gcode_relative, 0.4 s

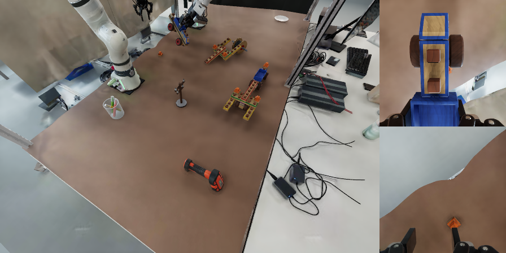R -128 -99 255, 1 -3 -100, 54 84 -2, 48. L 152 -42 225, -60 -22 -77, -22 -88 42, 53. Camera 821 -1087 765, -29 48 -83, 87 49 -2

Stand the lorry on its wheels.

T1 G91 G1 X-0.2 Y0.1 Z0.6 A0.1 B0.3 C-0.1 S48.2
T2 G91 G1 X-3.7 Y-12.5 Z-14.3 A-4.3 B-9.2 C-12.1 S12.0
